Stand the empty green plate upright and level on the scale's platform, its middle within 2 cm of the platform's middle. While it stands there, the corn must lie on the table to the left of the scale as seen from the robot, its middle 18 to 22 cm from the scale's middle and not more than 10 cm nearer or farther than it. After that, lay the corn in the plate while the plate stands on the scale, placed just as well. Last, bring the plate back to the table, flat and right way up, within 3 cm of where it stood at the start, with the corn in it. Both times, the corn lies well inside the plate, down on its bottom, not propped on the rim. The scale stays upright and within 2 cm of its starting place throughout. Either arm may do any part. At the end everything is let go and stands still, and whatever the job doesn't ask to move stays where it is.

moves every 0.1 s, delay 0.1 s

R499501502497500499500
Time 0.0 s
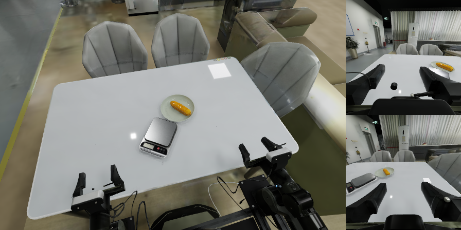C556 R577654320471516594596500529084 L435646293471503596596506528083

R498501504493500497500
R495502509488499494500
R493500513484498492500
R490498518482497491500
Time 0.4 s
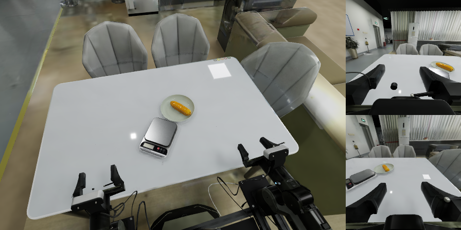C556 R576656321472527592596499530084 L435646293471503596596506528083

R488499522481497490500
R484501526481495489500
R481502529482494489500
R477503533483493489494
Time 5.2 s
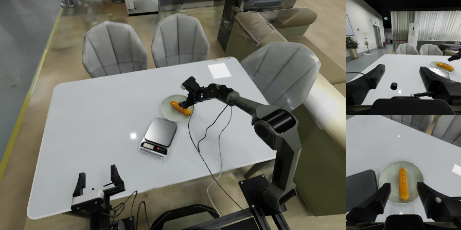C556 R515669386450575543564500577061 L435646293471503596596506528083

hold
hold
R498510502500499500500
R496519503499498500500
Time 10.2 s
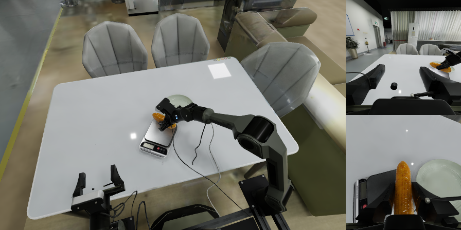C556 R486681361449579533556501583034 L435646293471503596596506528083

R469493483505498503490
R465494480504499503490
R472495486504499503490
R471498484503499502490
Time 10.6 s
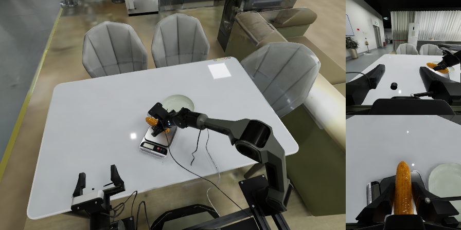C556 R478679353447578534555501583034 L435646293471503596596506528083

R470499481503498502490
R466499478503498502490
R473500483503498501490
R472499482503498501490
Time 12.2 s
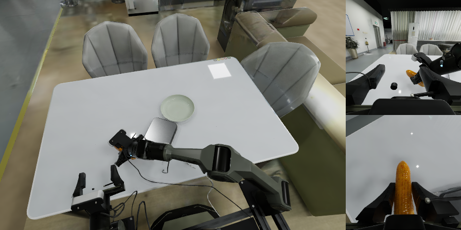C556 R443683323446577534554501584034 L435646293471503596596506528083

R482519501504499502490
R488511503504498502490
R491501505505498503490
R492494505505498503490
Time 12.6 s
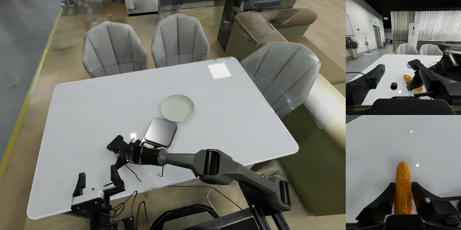C556 R440692322448578534555501584034 L435646293471503596596506528083

R491491505505498504490
R491492504505497504527
R492493504505497504527
R492490504505498504523
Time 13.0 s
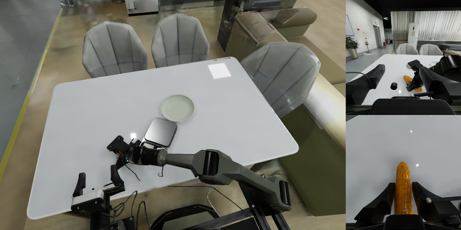C556 R440693322447578534555501584047 L435646293471503596596506528083

R493489504505498503500
R497481501505498503500
R501471499504497503500
R514462502502501503500
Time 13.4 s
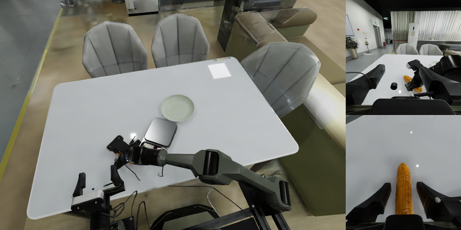C556 R440692322447578534555501584060 L435646293471503596596506528083

R524454508499504503500
R531464516495508504495
R533477523493511505495
R530489526494511504500
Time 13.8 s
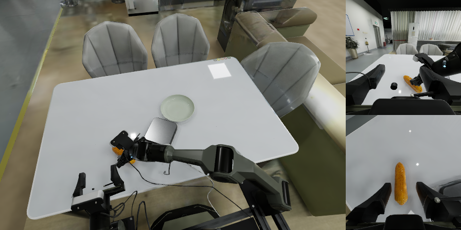C556 R448681323448579533559505580057 L435646293471503596596506528083

R529494528493512505500
R529494527493512505500
R524493524494510505500
R526494525493511506494
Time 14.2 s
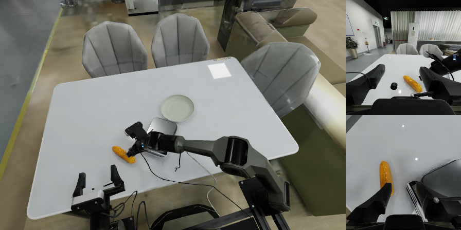C556 R460681330453582533571514569056 L435646293471503596596506528083

R528495525493512506494
R525496523494511505500
R526497525493512505500
R528498526493512506500
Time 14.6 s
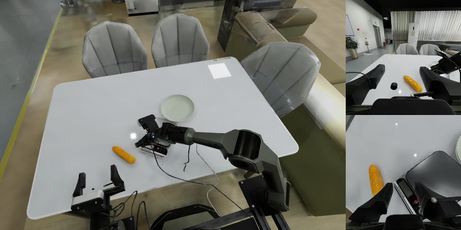C556 R470680336455583531580522556050 L435646293471503596596506528083

R524498523494511505500
R526499524494511505494
R528499525494512505494
R524500522495510505500
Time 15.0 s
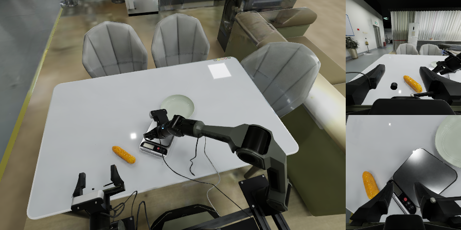C556 R479679343456585530586530541046 L435646293471503596596506528083

R526501524494512506500
R529501525494513506500
R524501523495511505500
R526502524495511505495
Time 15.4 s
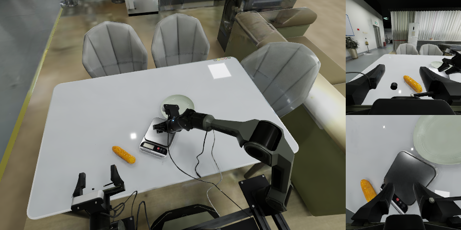C556 R489679349456585528589538524045 L435646293471503596596506528083

R528503525494512505495
R524503522495511504500
R527503524495512505500
R530504525494514505500
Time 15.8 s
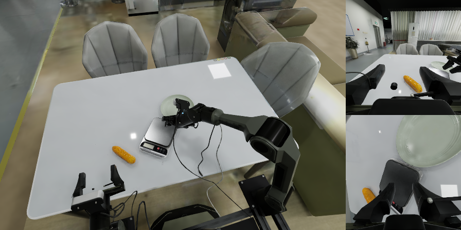C556 R498679355456586528590544508040 L435646293471503596596506528083

R526505521495511504500
R528505523494513505494
R531506523493514506494
R526506519495511505500
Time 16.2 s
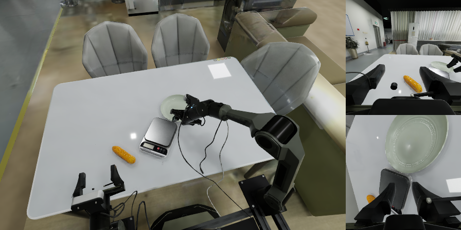C556 R506678361455585528587549491036 L435646293471503596596506528083

R528506520494512505500
R528507520494512505500
R526507519494511504500
R524507516494510504495
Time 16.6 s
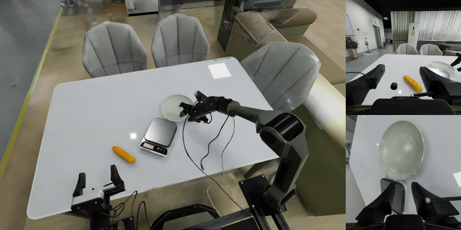C556 R515678368454584530581553475034 L435646293471503596596506528083

R521508512494509503495
R518509510494507503500
R516509508495506502500
R512509505496504501500
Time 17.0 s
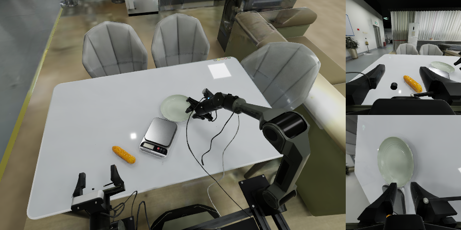C556 R522678373453583531575556464030 L435646293471503596596506528083

R510509503496503501500
R509509502496503501500
R509509503496503501500
R509509503496503501500
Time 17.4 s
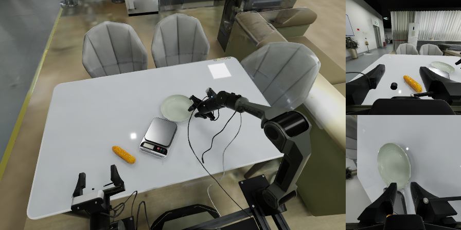C556 R525678375453582532571557459030 L435646293471503596596506528083

R509509503496503501500
R507509502496502501500
R504510500497500500500
R502510498
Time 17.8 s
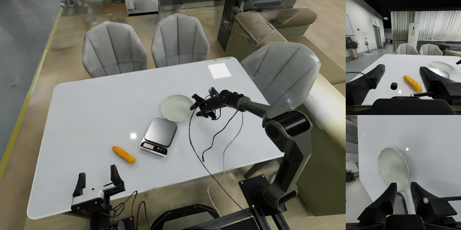C556 R527677376453582533569557455030 L435646293471503596596506528083

R501510498
R501510498
R501510498
R501510498
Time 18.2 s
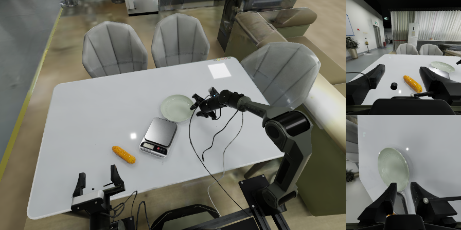C556 R527678376453582532569557456030 L435646293471503596596506528083

R501509499
R501507499
R501504499
hold
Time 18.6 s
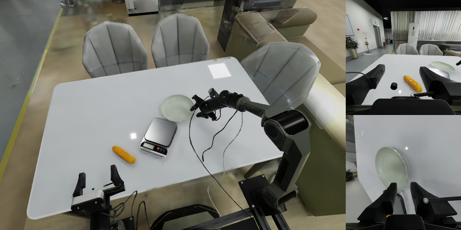C556 R527680376453583531570556455030 L435646293471503596596506528083

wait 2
R497508503
R494517507
R492523510
R489522515
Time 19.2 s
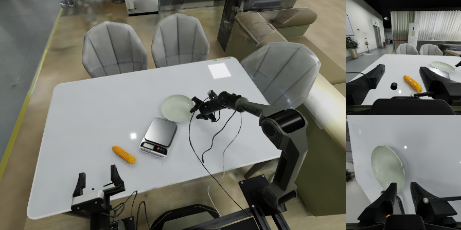C556 R527684375453584528570555454030 L435646293471503596596506528083

R488515515503501501492
R488509513503501501492
R488505511503500501492
R488503510504500500500
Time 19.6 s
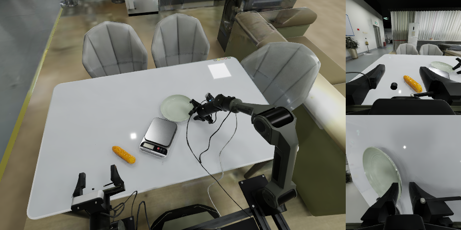C556 R525692378454584528569554452022 L435646293471503596596506528083

R491500508504500500492
R493498506503500500494
R495498504502500500484
R496497504502500501487
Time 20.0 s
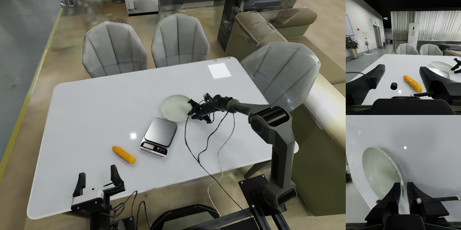C556 R524693380454584529569555453009 L435646293471503596596506528083

R497497503502500500495
R497497503502500500495
R497497503502500500495
R498490504
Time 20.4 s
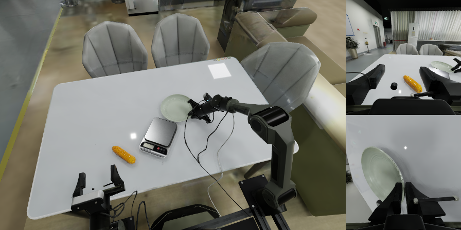C556 R523693380453583529569555453005 L435646293471503596596506528083

R500483505502500502495
R501475507503500503495
R501468508503500504495
R501463509504500504495
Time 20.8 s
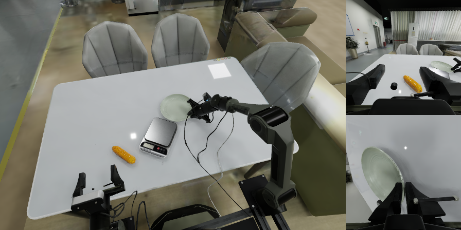C556 R523692381453583529569555454005 L435646293471503596596506528083

R502461510504500504495
R503470507503500503495
R502478505502500502495
R502483503
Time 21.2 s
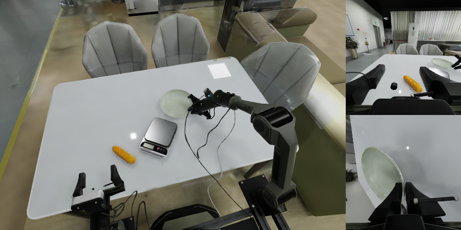C556 R523686383451582531568558455005 L435646293471503596596506528083

R501484503
R501485503502500502495
R501484504502500502495
R501487503
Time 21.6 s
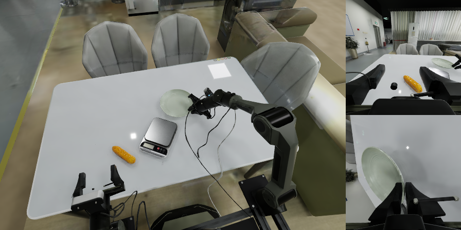C556 R523685383451582530568558455005 L435646293471503596596506528083

R500491502
R500496501
hold
hold
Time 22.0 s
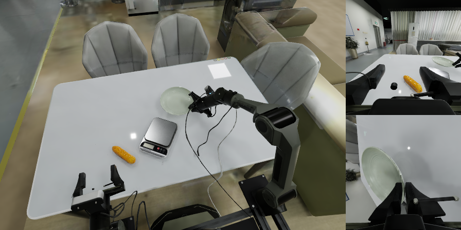C556 R523682383450581532567559456005 L435646293471503596596506528083

hold
R495499491500499500495
R490498482500497499495
R485497469499494498496
R480498461499492498496
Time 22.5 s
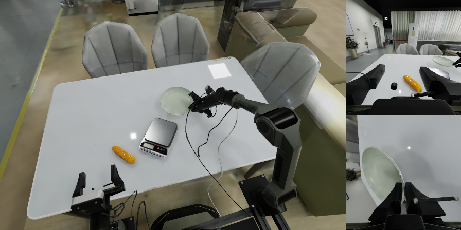C556 R522680381449580531568559457005 L435646293471503596596506528083

R480499459498492497496
R481500459498492497496 L500500501498500498500
R482501458498492496495 L500501502496500497500
R482502457498491496495 L499501503495500495500
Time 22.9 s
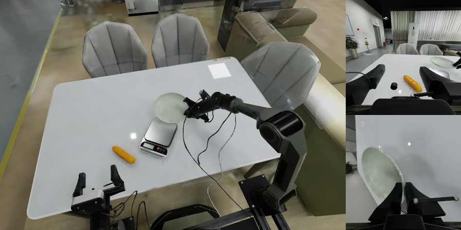C556 R515678369448581526572558463005 L435647293471504596596506528083

R482505455498490496496 L499499505493499492500
R482507455498490496495 L499494507492499489500
R485508461498491496496 L499489507493499489500
R488515468498493496496 L499487510492498487500
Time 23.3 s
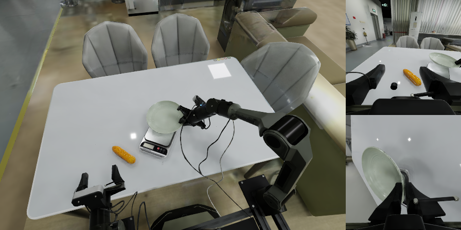C556 R509676356447583520577556471005 L435652294471518594596501529083

R491522473498494496496 L498488512490498484500
R496528481498496497495 L498489515488497483495
R499529490499498497496 L499490516488496482495
R500525496 L499492517487495482495
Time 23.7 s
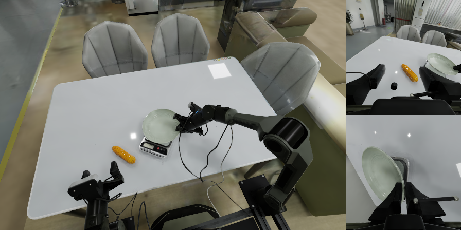C556 R506679348448584515580554476005 L434653297473537589594491532080

R501523498 L500494518487495482500
R502521498 L501496519487494483500
R502519497 L502497519486493484500
R501519497498501498514 L503498519485493485500
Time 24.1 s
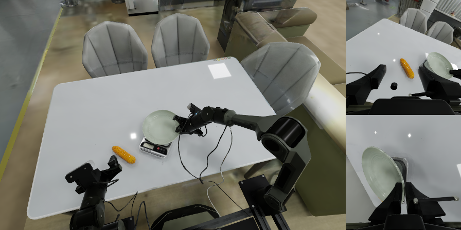C556 R506681348447584516580555477005 L434655302477558578589479541077

R501518497498501498513 L503500519485492486500
R500516497498501498509 L505503520484491488494
R501515497498500497500 L506504520483491489494
R505510495498500496500 L507506520483489492493
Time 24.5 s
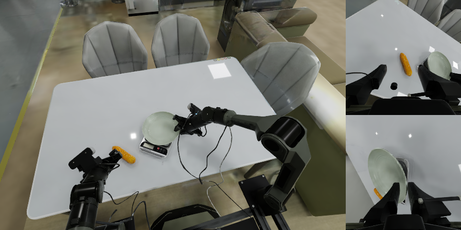C556 R505681349447583517579556476017 L435659308481575563580475554073

R509504494498500497500 L507508519482488494500
R518496487498499497500 L508511519482486497495
R525491481498499498500 L508512517483486499500
R524496482498499497500 L505505511489489501500
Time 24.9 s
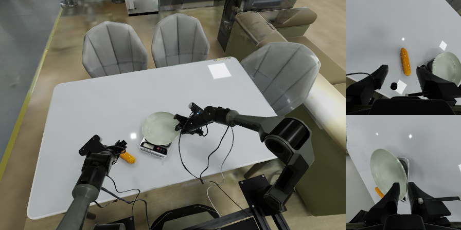C556 R507677347446582517579557476017 L438667314481589542571482569066

R523502482498499497509 L504503509491490504500
R521507482497499497509 L503502507493491505500
R520509481497499497505 L502501506493491506500
R517510483497499497500 L500499504494492506500
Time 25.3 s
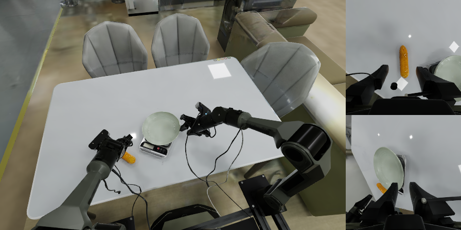C556 R513672343445582518579558477025 L441672319477592531564491576066

R514512485497499498500 L499496502495493506500
R512513488496500497500 L498494501497494506494
R511514489496500497500 L497492500498495507494
R510514490496500497500 L496491500498495507500
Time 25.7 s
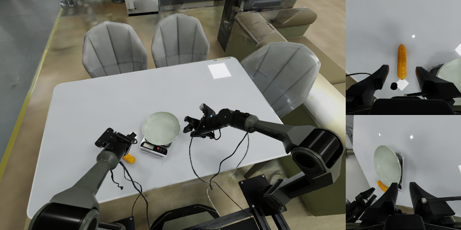C556 R516670340444581519578559478025 L443676321473593526560495580062

R510515489496500497500 L496491500498495507500
R510515489496500497500 L496491500498495507500
R508516491495500497500 L494489498499496507500
R506517493495500497500 L493486496499497506500
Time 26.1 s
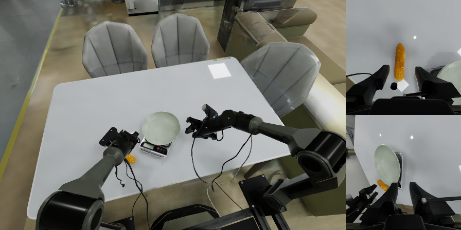C556 R518669339444580520578559478025 L444678323470592524557497582060

R505518494495499496500 L492484495499497505500
R504518494495499496500 L491483495499498505500
R504518494495499496500 L491483495499498505500
R504518494496500496500 L491483494499498505500
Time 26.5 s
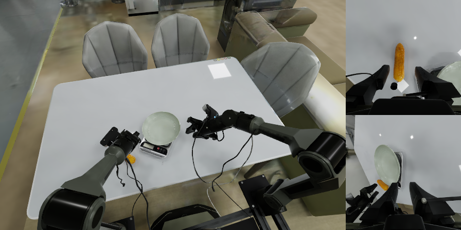C556 R518668338444580519577559478025 L444678324469592524557498582060

R504517495496500497500 L492485494499498504500
R503514496497500497500 L494489494499498503500
R501509498 L496494495499498502500
R500504500 L497498496
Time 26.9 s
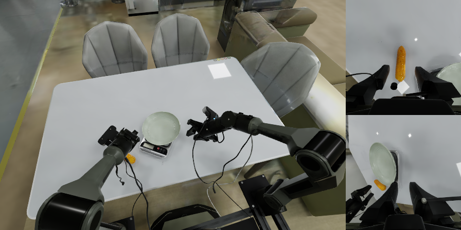C556 R519672337446582517579557476025 L443675323467591524556499583060

L499500498
hold
hold
hold
